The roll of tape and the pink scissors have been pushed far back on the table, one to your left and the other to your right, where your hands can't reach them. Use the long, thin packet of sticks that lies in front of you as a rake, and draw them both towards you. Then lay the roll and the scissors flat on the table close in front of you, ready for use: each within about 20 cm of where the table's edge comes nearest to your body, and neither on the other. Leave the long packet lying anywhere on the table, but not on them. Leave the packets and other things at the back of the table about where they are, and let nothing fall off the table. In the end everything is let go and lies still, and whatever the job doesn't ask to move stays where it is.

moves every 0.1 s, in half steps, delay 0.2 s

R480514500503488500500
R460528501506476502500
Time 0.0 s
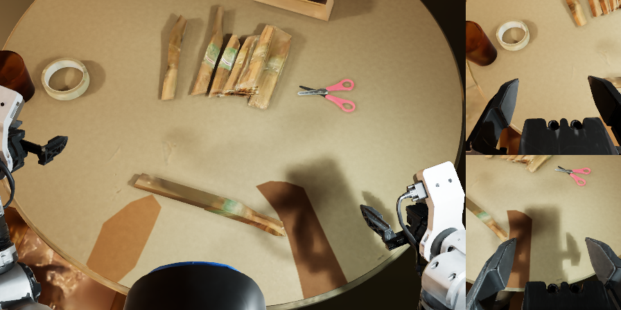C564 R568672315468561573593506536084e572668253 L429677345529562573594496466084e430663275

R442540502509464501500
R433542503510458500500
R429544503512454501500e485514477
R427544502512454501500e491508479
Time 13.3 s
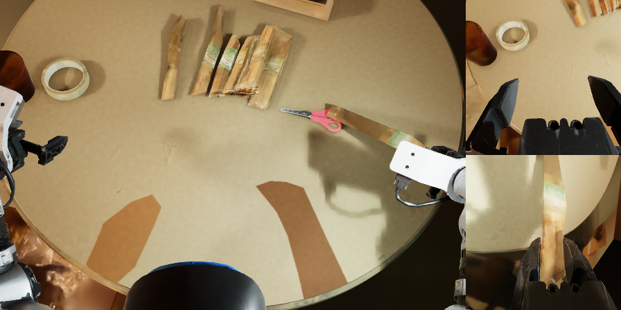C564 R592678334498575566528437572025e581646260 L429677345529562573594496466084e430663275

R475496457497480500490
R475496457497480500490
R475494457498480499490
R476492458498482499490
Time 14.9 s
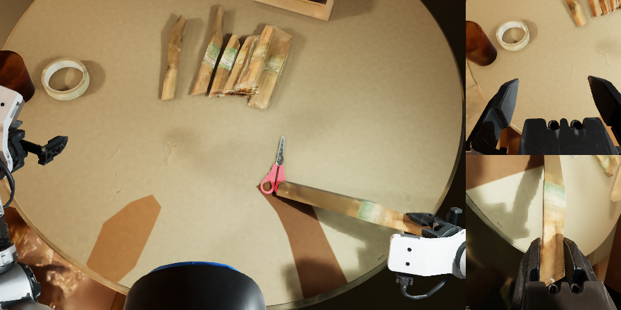C564 R578679306473577558501440580026e579647237 L429677345529562573594496466084e430663275

R480490463501484498490
R479492465501482498490
R477492464501484498490
R477492464501484498490 L515498489504512508500
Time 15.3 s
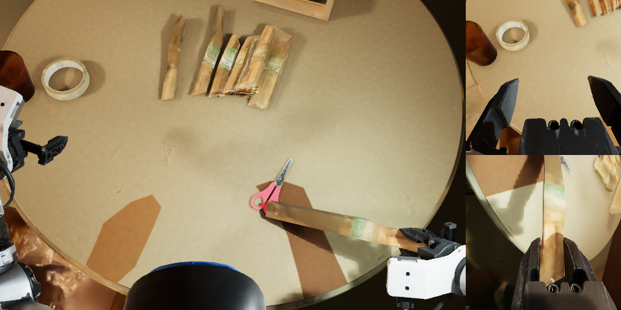C564 R574678299467577555492440579026e577648231 L429677345529562573594496466084e430664275

R477492464501484498490 L531496478511524515500
R476492465503484500490 L543488472518534520500
R475494462501484498490 L547480472522538521500
R474494461501482498490 L547478472522538521500
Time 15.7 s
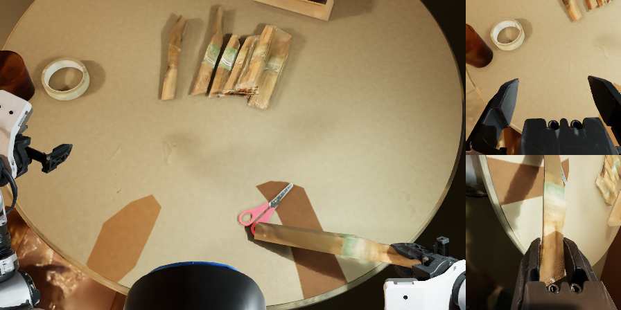C564 R570678293462576552486439578026e576648228 L432679342532562571591502458084e430665272

R474494461500482497490 L547478472525538520500
R478490472503488500490 L546480471525536520500
R480488476502490501490 L546480471526536519500
R484484481502492501490 L548482471525536516500
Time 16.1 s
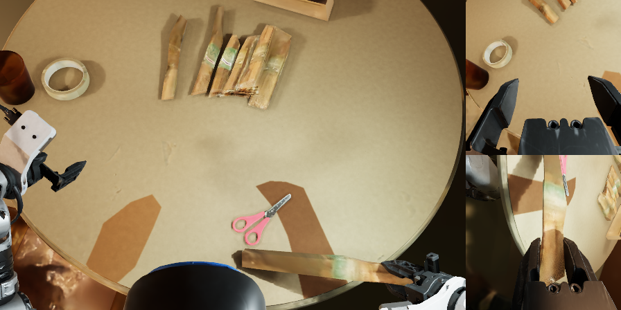C564 R565678286457577547476440577026e573648224 L440677336541558570576521438084e429669266

R485482484502492501490 L547482470527536514500
R492470494 L548484468527536514500
R500460503 L546484467529536514500
R505448514506498505490e513454507 L548484468531536512500
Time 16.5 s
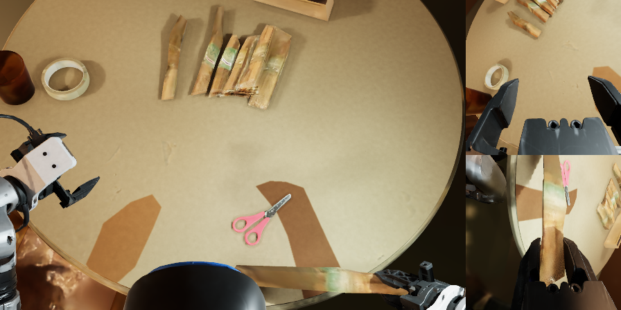C564 R563676282455577544472441575026e573645223 L449675330551552568558537428084e429671260

R506442519511496505490e515452513 L546484467529536511500
R502448541519488514490 L546484467529536511500
R495456561528480520490 L547486465530536510500
R483480571522482524490 L542490469527530507500
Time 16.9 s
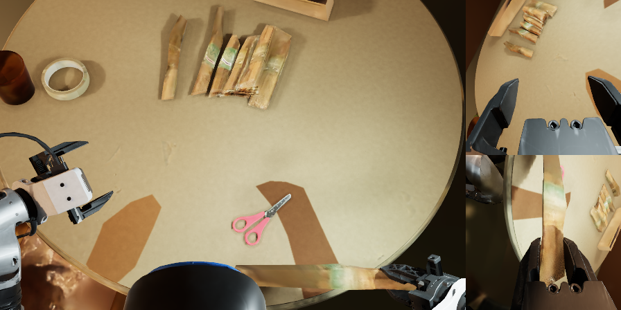C564 R563668285451575545469437571026e575641226 L457673325562546564539553425084e431674256

R472502569515486523490 L536492471522526504500e501504481
R465514569510490520490 L532492474520524502500e499500484
R478516544503496512490 L523494482514516501500
R478520541502496514490 L525496483513516499500
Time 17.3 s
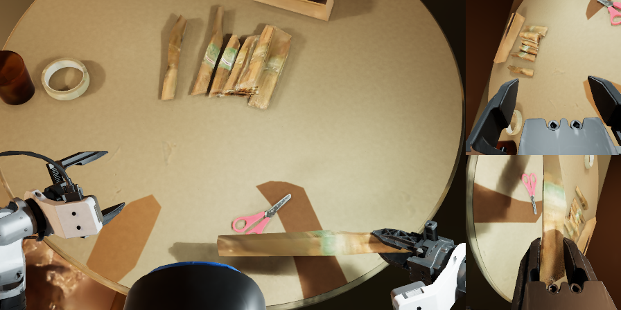C564 R557666299436561547469424557025e580643237 L463671320570539559523566429084e432676254

R472520552504494518490 L527496480514518501500
R462522566506490522490 L532496476517522500500
R478522541499496514490 L523498482511516498500
R477526535496494522490 L529498477514520498500
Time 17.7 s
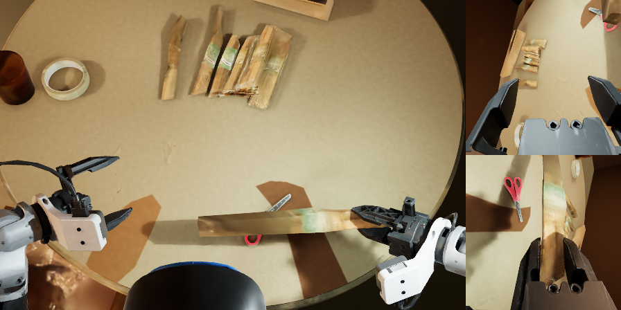C564 R551668309428552545473418551025e581648247 L468670317576534556516573434084e433676253

R475522538497492528490 L533498472517524497500
R475514538498492526490 L530500475516522499500
R483516527492494524490 L526500477514520498500e499500494
R484512525494496523490 L525500479512518497500e499498494
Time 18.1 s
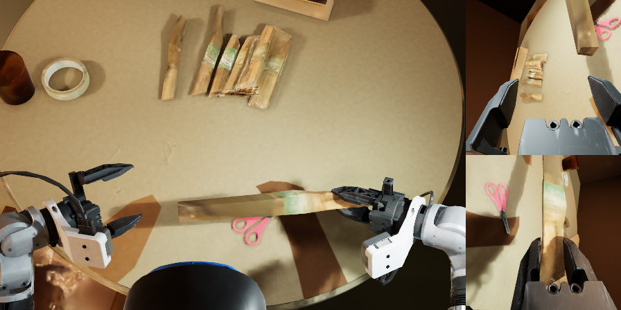C564 R546672316419542540481415550025e579654257 L473669314582529549508580441084e434678253

R486504527495496524490 L524498480511516495500
R489502522496498519490 L519498484508512496500
R497498515499500514490 L513500489504508495500
R497498510499500512490 L506500495
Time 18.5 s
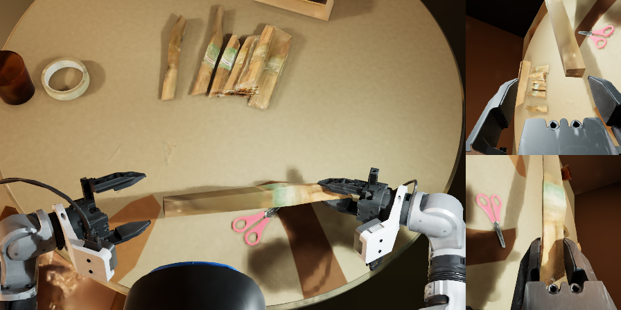C564 R542675319412534534488416552025e576658265 L476669311586526543502584447084e434678252

R498494513499500512490
R495492514498500513490
R495492514498500513490
R495494514498500513490
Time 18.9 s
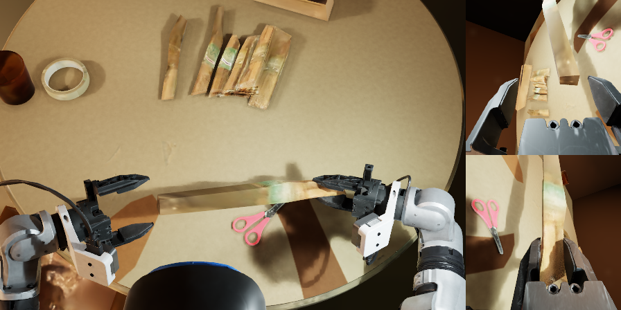C564 R540676321410530531491416554025e574660269 L477669310587525542501585447084e434678252

R497492515499502514490
R499492512500502510490
R503492507501504506490
R504490505502504504490
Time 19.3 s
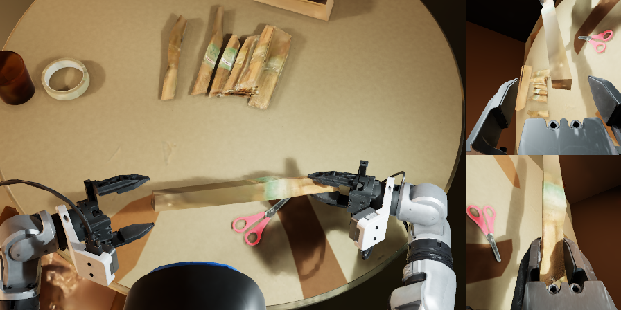C564 R539676322408526529494417556025e572661272 L477669310588524542502585447084e434678252

R504490505502504504490
R505490506
R505490506
R505490506
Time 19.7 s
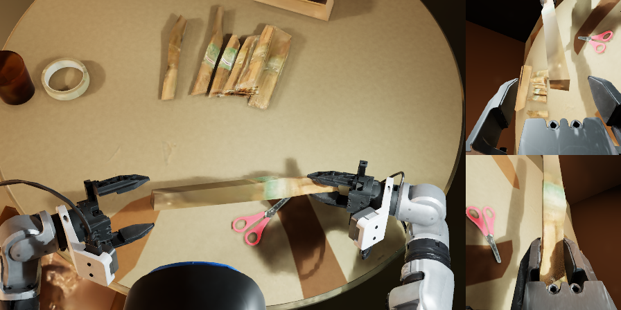C564 R538676322408526529495417556025e572661272 L477669310588524542503585447084e434678252

R502492504
R502494504
hold
hold
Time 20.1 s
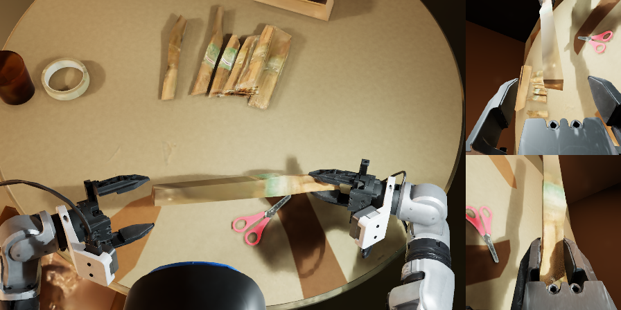C564 R539675323408524531497417555025e572661272 L477669310588524542503585447084e434678252

hold
hold
L514504508500500500487
L525508516500500500487
L529512521500500503493
